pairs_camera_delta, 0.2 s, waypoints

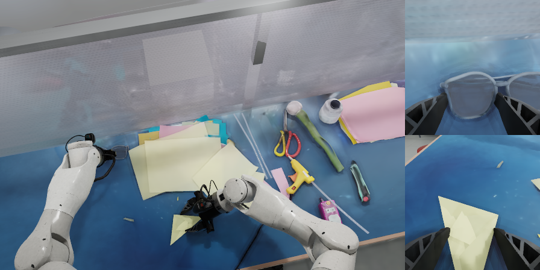R -56 306 1184, -74 51 44, -32 -84 44, 59. L -391 86 1296, -5 4 100, 99 -15 5, 55. Camera 1200, -2 -46 -89

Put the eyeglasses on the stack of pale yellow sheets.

R: grip=-3 | L: position x=+0 y=+0 z=+0 rotation rx=+0.0 ry=-0.1 rz=+0.0 grip=-6
